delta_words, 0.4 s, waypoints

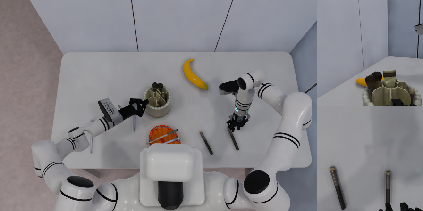R 336 1182 334, 8 96 -27, 95 0 30, 20. L -52 1143 444, 79 25 56, 57 0 -82, 0. Camera 1269, 0 94 35, 100 0 0

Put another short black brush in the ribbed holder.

R left 6 down 67 away 22 tipaway 0 close 1
